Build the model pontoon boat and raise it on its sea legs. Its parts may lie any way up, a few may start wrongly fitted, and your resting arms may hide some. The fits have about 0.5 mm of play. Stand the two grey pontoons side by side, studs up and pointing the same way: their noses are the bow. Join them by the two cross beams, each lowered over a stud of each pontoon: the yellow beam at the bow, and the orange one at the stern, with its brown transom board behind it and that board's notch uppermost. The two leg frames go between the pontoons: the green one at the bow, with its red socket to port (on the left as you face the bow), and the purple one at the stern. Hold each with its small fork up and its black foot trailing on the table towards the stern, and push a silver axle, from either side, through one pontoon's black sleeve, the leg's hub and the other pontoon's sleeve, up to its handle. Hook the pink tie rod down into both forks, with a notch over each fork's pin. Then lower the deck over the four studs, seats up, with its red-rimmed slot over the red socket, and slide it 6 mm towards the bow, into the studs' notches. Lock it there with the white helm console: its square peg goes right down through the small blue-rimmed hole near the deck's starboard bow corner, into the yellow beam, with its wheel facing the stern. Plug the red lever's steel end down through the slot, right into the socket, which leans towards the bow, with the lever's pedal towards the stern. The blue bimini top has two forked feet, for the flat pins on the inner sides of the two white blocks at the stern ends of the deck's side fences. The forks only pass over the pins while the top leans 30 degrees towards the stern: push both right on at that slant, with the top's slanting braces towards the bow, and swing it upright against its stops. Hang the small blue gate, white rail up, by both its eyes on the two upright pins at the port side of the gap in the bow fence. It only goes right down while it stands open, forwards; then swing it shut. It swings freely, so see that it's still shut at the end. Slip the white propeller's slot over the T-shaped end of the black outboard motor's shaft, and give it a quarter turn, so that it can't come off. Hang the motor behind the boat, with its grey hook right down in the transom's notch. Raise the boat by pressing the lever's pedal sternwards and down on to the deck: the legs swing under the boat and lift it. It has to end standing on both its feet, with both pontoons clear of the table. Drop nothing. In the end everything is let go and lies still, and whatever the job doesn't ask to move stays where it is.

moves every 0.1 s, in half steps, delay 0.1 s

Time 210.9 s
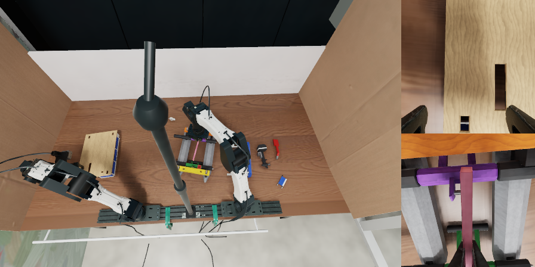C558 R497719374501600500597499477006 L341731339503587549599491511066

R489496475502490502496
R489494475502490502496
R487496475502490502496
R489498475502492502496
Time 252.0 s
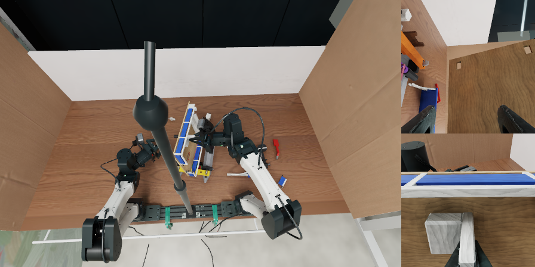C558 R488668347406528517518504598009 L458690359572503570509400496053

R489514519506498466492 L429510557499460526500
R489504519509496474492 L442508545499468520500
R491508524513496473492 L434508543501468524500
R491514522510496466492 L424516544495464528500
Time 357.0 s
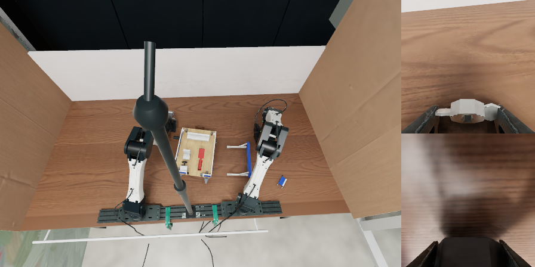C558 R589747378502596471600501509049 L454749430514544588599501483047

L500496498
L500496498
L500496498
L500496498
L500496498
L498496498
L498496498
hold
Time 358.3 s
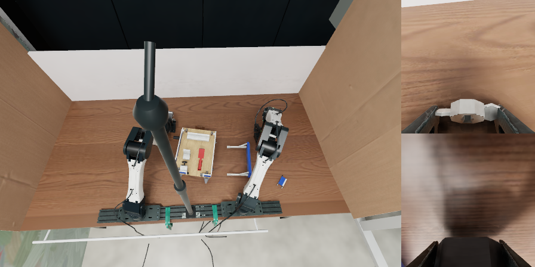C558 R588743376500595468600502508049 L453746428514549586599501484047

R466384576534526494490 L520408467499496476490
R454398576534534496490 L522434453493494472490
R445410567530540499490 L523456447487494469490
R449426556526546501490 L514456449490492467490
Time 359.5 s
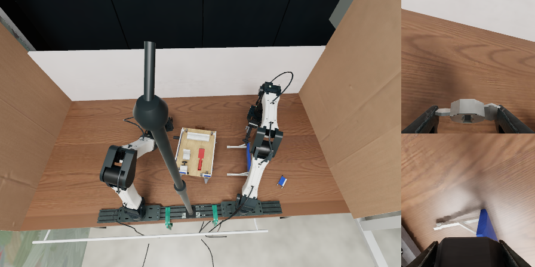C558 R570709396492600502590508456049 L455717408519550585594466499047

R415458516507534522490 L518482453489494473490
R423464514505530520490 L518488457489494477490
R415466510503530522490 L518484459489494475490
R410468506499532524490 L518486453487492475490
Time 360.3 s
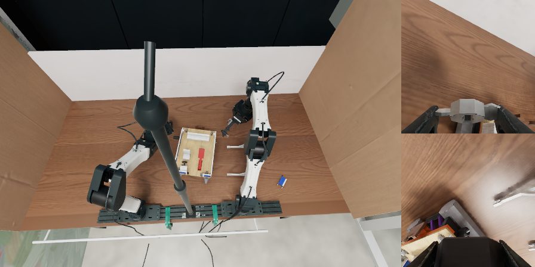C558 R547702397475597506569522431049 L457707393523552582585447509048

R410484488487526525490 L516488459489490475490
R407492483481528525490 L516490453487490475490
R419498486481524523490 L514494459487490479490
R415502482479524523490 L514488459489488477490
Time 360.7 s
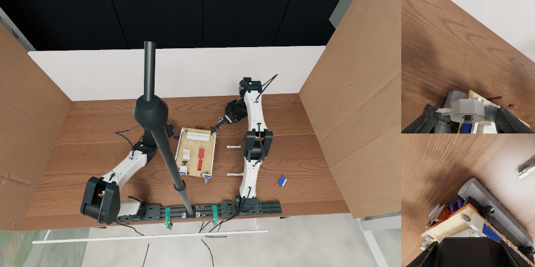C558 R535700395465594504557524421049 L460703385527553581577438515048

R411502478477526525490 L512488455487486475490
R421500478479520521490 L512494463489488479490
R415498474475520523490 L510488462489486479490
R413500470471522523490 L510492454485486479490
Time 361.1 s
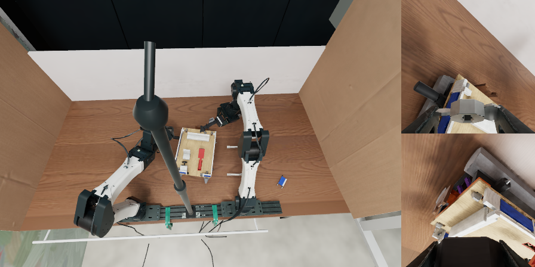C558 R524702392457590499545520413049 L462699377529552580569431520048

R425500474475518519490 L510492464487488481490
R421502468471520519490 L510484464489486477490
R418502464467522518490 L510484456487486477490
R432502467471516517490 L510484466491488482490
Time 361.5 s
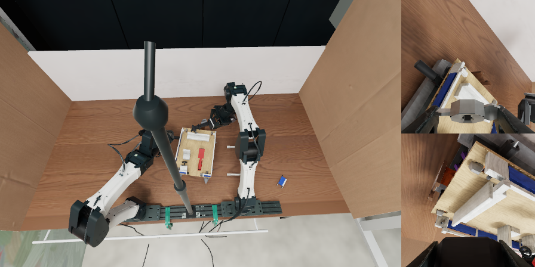C558 R512703387448585491533510406049 L463696367531555577560426529048

R428500462467516516490 L506474466491486480490
R424502458465518516490 L506476460487484477490
R436500465471516515490 L507474470491486480490
R432500457465516514490 L505458470495484476490
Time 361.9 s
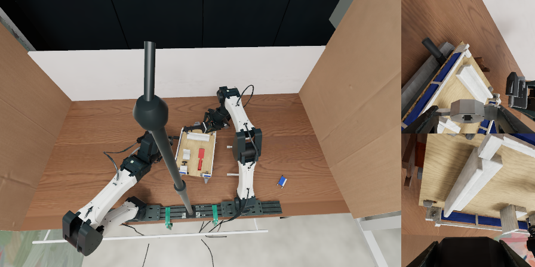C558 R504705382443580483526498403049 L463694360532557576553423536048

R428500452461518514490 L502456462493484476490
R440498461469514511490 L503462474495486480490
R442498459467512510490 L502468506499488482490
R448496461467512510490 L501488526499490488490
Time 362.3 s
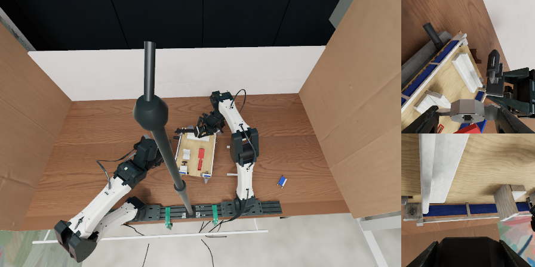C558 R496706376438575475519483403049 L463690353534556576543419540048

R446498459468512508490 L501498528496492492490
R457498470476508509490 L503500522496496496490
R461494472480506507490 L505504520
R467494476482506507490 L507504522
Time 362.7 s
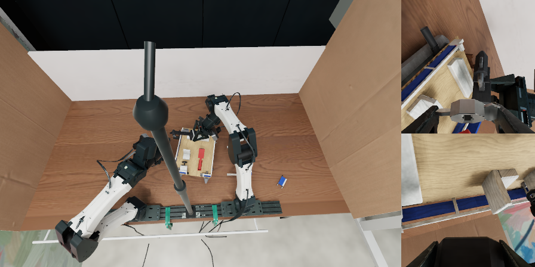C558 R491707372435570469514471405049 L462689355532554577538418542048

R465496474482504507490 L507504522
R467496474484504507490 L507508520
R469496478486504507490 L507508518
R471494479486504505490 L507508518
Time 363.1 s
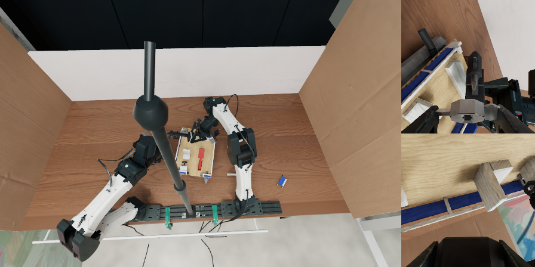C558 R487707369433566466511464407049 L462689357533554578537417542048

R471494479486502505490 L507510518
R473496479486502505490 L507510518
R477496483490500506490 L507510514
R481496487492500506490 L505510512
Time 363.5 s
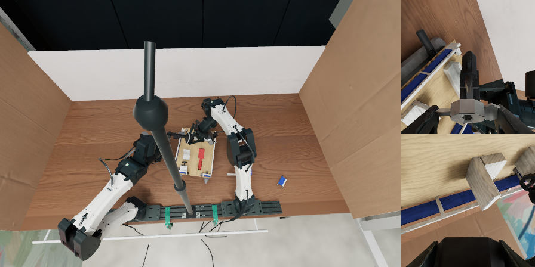C558 R485707367432564465509459409049 L462689358533554578536417542048

R484494491494500506490 L505508512
R484496491496498506490 L506508510
R486496491496498506490 L508508510
R486496491498498506490 L508508510
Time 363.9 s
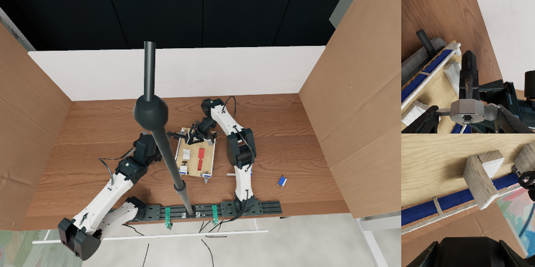C558 R485707366432564464508458410049 L462689359533554578536417542048

R486496491498498504490 L508508510
R486494491 L508508510
R486494491496498504490 L508508510
R486496491496496504490 L506504508
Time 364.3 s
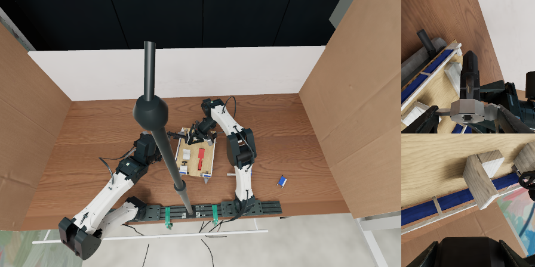C558 R485707366431563464508458410049 L462690359532555577537418543048

R486496493498496504490 L504496506
R486496493498496504490 L502492504
R486496493498496506490 L502492504
R486496493498496506490 L502492504
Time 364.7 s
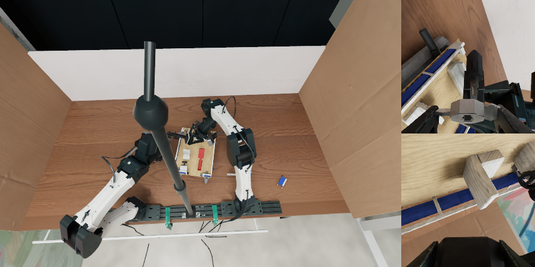C558 R485707366431563464508458410049 L463691359533556576538418544048

R486496493498496504490 L500492504
R486496493 L500492504
R486496493 L502492504
R486496493 L500492504
R486496493 L500492504
R488496495 L500492504
R492498502 L500492504
R494498502 L500492504
R494498502 L502492504
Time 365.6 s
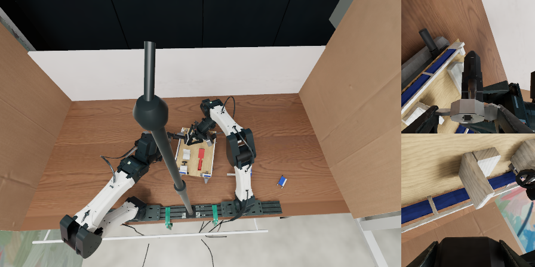C558 R484707365431563463509457410049 L463691359533556576538418544048

R494498504 L502492504
R494498502 L502492502
R494498504 L500494502
R494498504 L500494502
R496500502 L506494506502494498490
R500500500500500500490 L512496511504486498490
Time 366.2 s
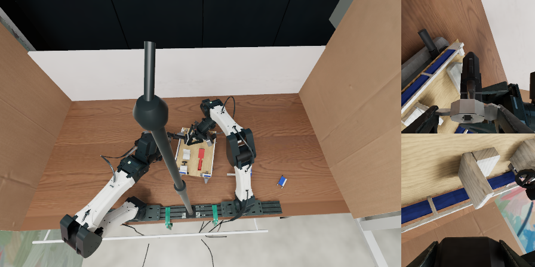C558 R484707365431563463509457410049 L463691360533556576538418543048

L505504512502486500490
L496508510500488500490
L490512510498492502490
L490514508498494502490
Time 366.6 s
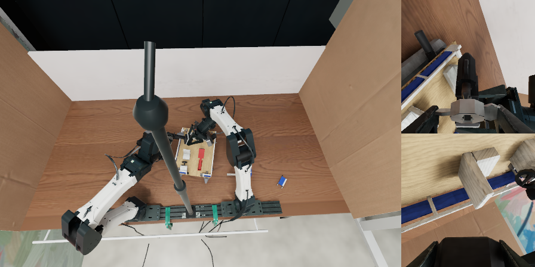C558 R484707365431563463509457410049 L464691361530555578536418544048

L494510504
L494502502
L496502502
L496502502
L496502502
L496502502
L496500502
L496502500
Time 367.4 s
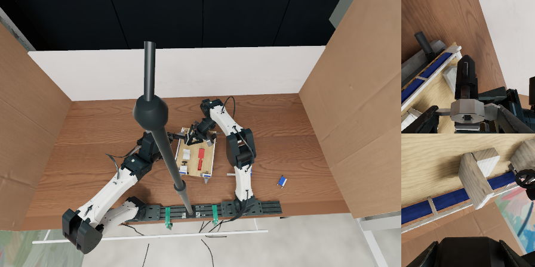C558 R484707365432563463509457410049 L464692362530555578537418544048

L496502500
L496502500
L496502500
L496502500
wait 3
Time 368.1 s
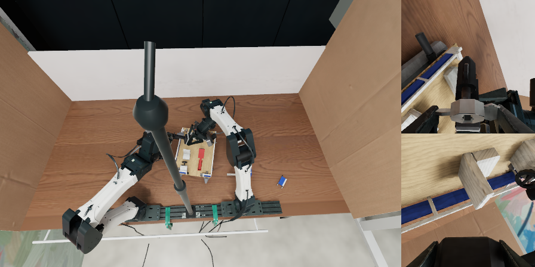C558 R484707365432563463509457410049 L464692362529555578537418545048

hold
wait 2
L500508502
L498514504498502500490
L498522504
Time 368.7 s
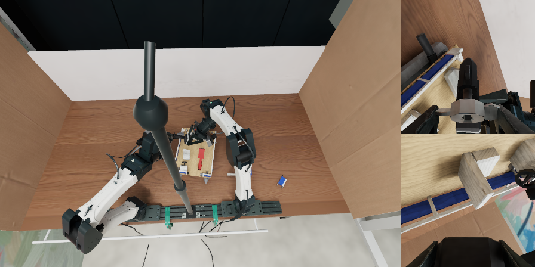C558 R484707365432563463509457410049 L463692362528556578536418545048

L498522508
L498526510
L497528512
L496528510496504504490
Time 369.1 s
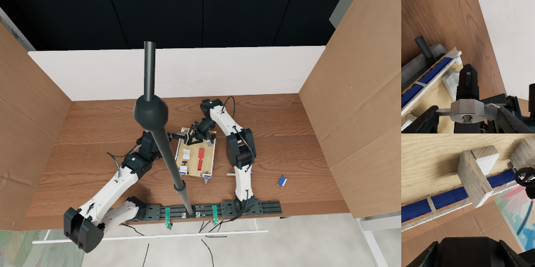C558 R484707365431562463509457410049 L463693365528555579534418545048

L498526504496504504490
L498522500498504504490
L498522500498504504490
L498522500498504504490
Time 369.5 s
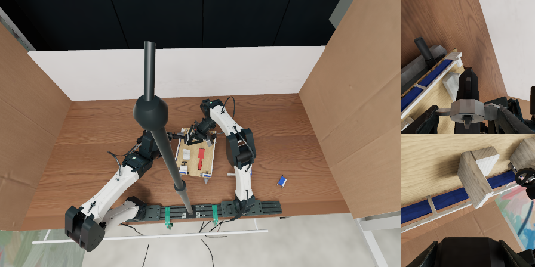C558 R484707365431563463509457410049 L463693365529555578535418545048

L498522500
L498522500
L498522500
L498518500
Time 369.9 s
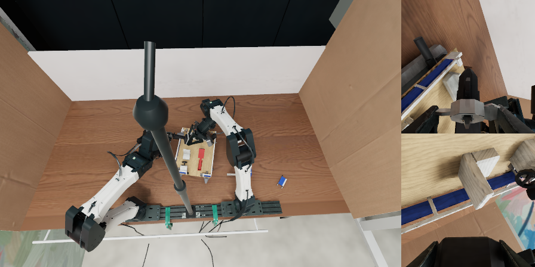C558 R484707365432563463508457410049 L463694365529555578535418545048

L496516500
R496496500 L496512500
R496496500 L496512500
R496496500 L496512500
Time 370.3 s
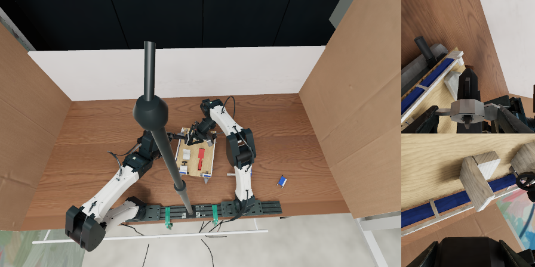C558 R485708365433564463508457410049 L463694365530555578536418544048

R496496500 L496512500
R496496500 L496512500
R496496500 L496512500
R496496500 L496510500
R496496500 L500504498497504516490
R496496500 L504498498497512528490
R496496500 L504494498496516540490
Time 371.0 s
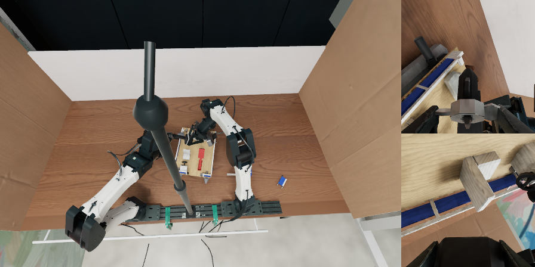C558 R485708365433564463508457410049 L463694365530556577539419544048

R496496500 L502492500498518544490
R496496500 L498492502500520548490
R496496500 L498492500500522548490
R496496500 L500492500498522550490
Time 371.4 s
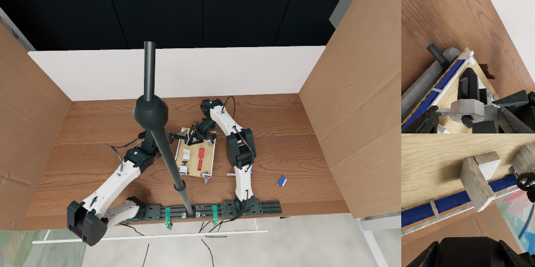C558 R485708365433564463509457410049 L463695365524565572559431542048

R496496500 L500494500498522550490
R496496500 L500494500498522550490
R496496500 L500494500498522548490
R498496500 L500494498498522548490
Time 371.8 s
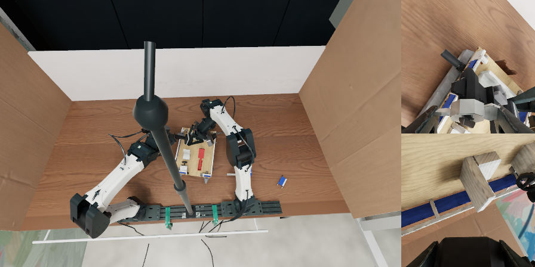C558 R484708365432564463509457410049 L463695365515572567578450537048

L500494498498522550490
L500494498496524550490
L502496498496524548490
L502494498496524548490
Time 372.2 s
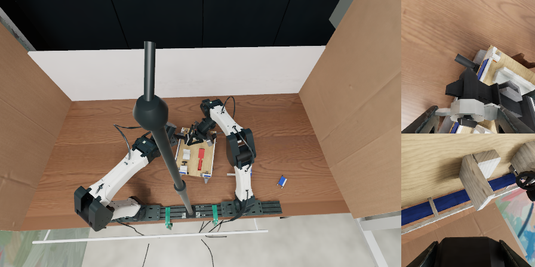C558 R484707365432563463509457410049 L463695365504577564592471528047

L502496496496524548490
L502494498496524548490
L502494498494524548490
L502494498494524548490
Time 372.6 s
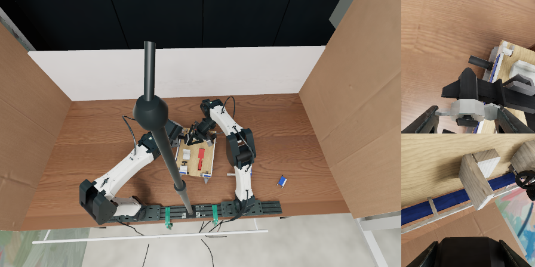C558 R484707365432563463509457410049 L462695364492578562598495518047

L504494498496524546490
L504492498496524546490
L504492498494524546490
L504492498494524546490
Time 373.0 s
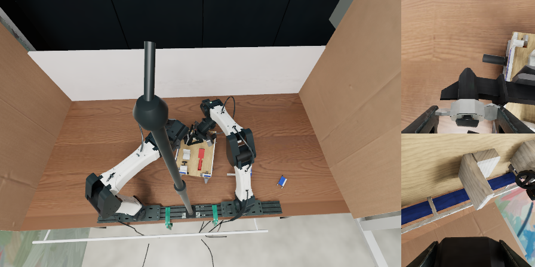C558 R484707365432563463509457410049 L462695364479577560597523505047

L504492498494524546490
L502496500495516530490
L502500500495510514490
L504500498496504504490
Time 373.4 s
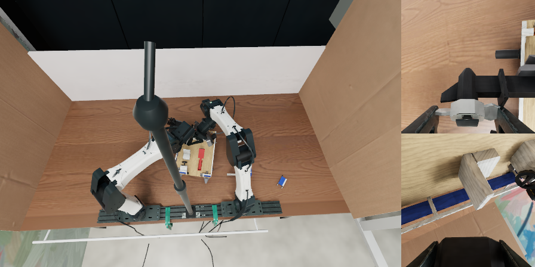C558 R484707365432563463509457410049 L462695364471574560592539496047

L504500496
L506500496
L506500498
L506500498
L506500496
L506500496
L506500496
L506500498
L506500498
L506500496
L506500496
L506500496
L506498496
L506500496
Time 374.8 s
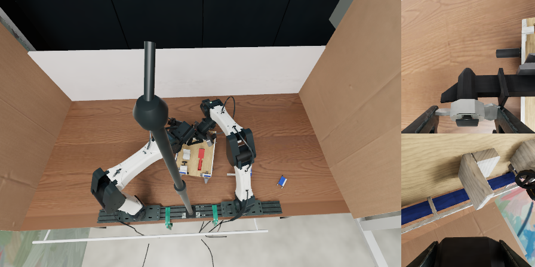C558 R484707365432563463509457410049 L461695364471574560591540495047

L506498498
L506498498
L506498498
L506498498
L506498498
L506498498
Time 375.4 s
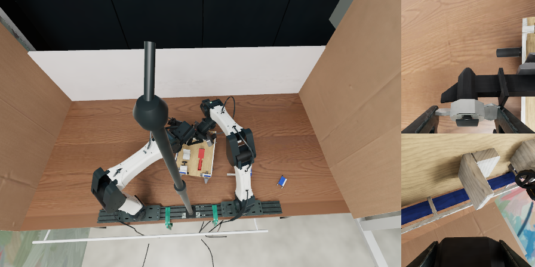C558 R484707365432563463509457410049 L461695364470574560591541495047

L506498498
L506498498
L506500498
L504500500
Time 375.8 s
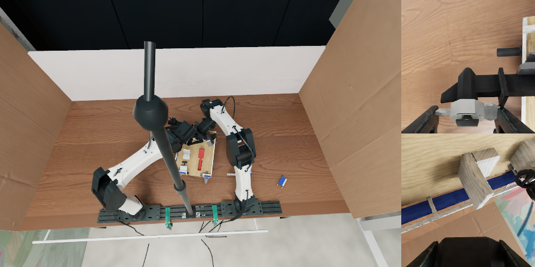C558 R484707365432563463509457410049 L461695364470574560591541495047

L502500500
L500500500500500500490
L500502498500500500516
L500500498500500500516
L500500498500500500513
R506510498500500494490 L500496500
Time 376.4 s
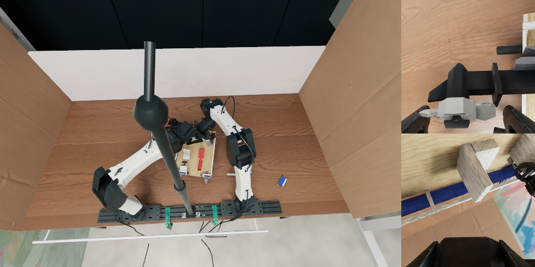C558 R483706365430561463510457410049 L461696364469575559591542494062

R506512498500500492490 L500494502
R506512498500500494490 L500494502
R508512498500500494490 L503476480506500496500
R506512498500500492490 L506456458510498496500
R508512498500500492490 L507446446512498493500
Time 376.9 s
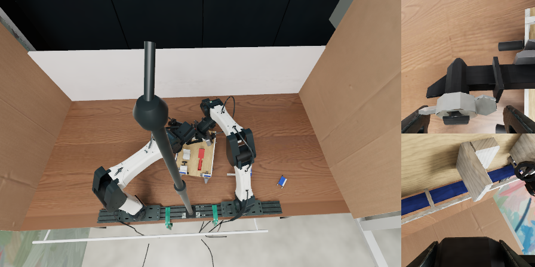C558 R483705365429560463511457410049 L461697361468576556589544492062

R508514498500500492490 L504432450519498485500
R508514498500500492490 L469440472515502475500
R510514498500500490490 L438454491510508468500
R510514498500500490490 L440474495503510476500
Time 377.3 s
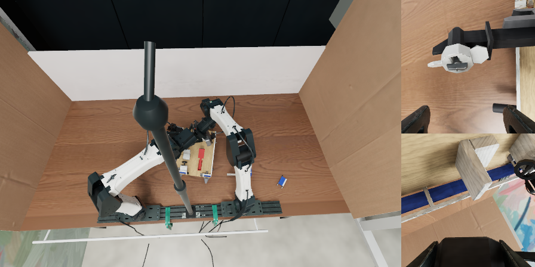C558 R483705365429560463511457410049 L460691354473577558592539491062

R510516498500500490490 L446492505497522480500
R510516498500500490490 L455502524495530476500
R515514517514494493490 L452508538491538472500
R522514533526486495490 L464510542492546468500
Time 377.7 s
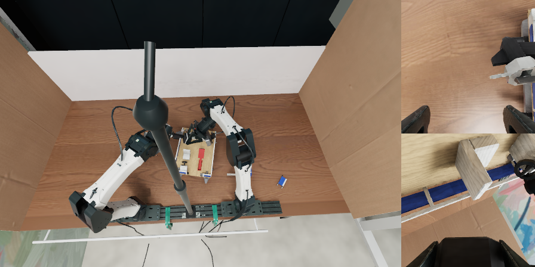C558 R483705366429560463511458410049 L448690359487580559596524489062

R520512539538480498490 L482518549492552466500
R522524543540478500490 L495522552494554462500
R520534535534480496490 L509528557494554460500
R518536533530482495490 L517524559496552458500
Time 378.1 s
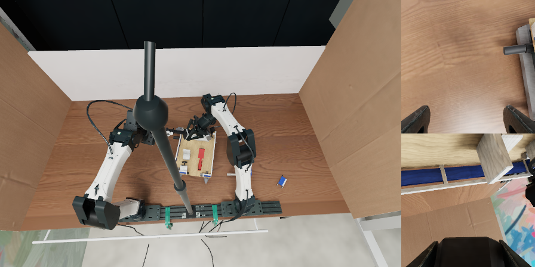C558 R483701370427561468522476405049 L439694369510584554596506474062

R519534531526484493490 L527516561502550456500
R516532533526486495490 L533502570508548454500
R515528527528482497490 L541500570510546454500
R511520523532478502490 L545502572510542454500
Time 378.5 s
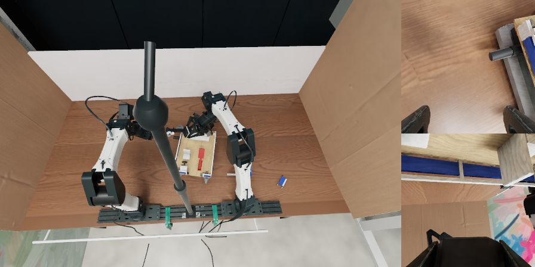C558 R483700373427562471531491405049 L439703379537583542588482457062

R511524519524484497490 L538490548512532467500
R513524523528484497490 L538490548512528467500
R515524531530482499490 L537490556512528465500
R515524531526486497490 L530492547511524471500
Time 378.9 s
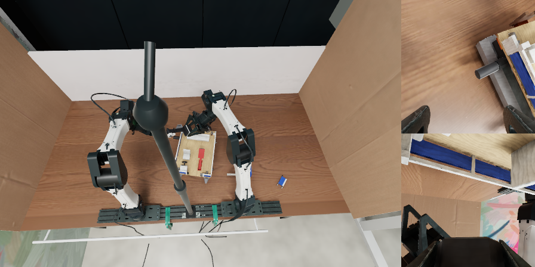C558 R483698375426562473540507409049 L444709388557575533576466445062

R516526533528484497490 L534504544508524468500
R516528533530482497490 L542502550510526466500
R515530529526486495490 L536496542509522470500
R517528531528484495490 L542508536505524470500
